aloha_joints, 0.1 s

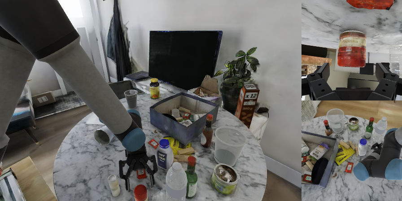R joints -196 -54 121 -115 -146 -46, 351 -174 61, -59 -69 -42, 78 -63 -5, 71. Camera 150 -422 551, 67 59 -46, 64 -77 -5
[-3.422, -0.935, 2.110, -2.009, -2.548, -0.797, 0.83]

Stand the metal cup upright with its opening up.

[-3.401, -0.977, 2.086, -1.927, -2.534, -0.770, 0.83]
